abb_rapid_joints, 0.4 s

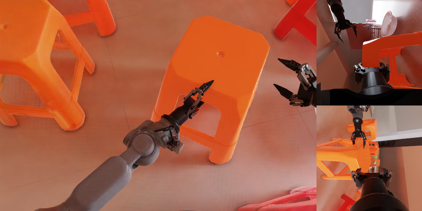R joints -146 21 105 116 -11 17 -6, 480 -384 565, 86 40 -31, 28 14 95, 97. L joints 27 -70 33 -89 52 1 3, 533 -224 433, 55 -83 -6, -5 3 -100, 81. Camera 124 26 1251, 42 -8 -90, -19 -98 0
T_ROB_R: MoveAbsJ [-146.3,21.3,105.5,116.4,-11.4,16.8,-6.1], vmax, fine, tool0;
T_ROB_R: g_MoveTo 96.6;
T_ROB_L: MoveAbsJ [26.7,-70.1,32.5,-89.0,51.9,1.5,3.1], vmax, fine, tool0;
T_ROB_L: g_MoveTo 80.8;

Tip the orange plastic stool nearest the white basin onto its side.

T_ROB_R: MoveAbsJ [-148.8,13.4,94.7,113.8,-16.4,10.0,9.7], vmax, fine, tool0;
T_ROB_L: MoveAbsJ [23.4,-64.9,29.6,-84.0,47.5,-10.0,-0.5], vmax, fine, tool0;
T_ROB_L: g_MoveTo 40.0;
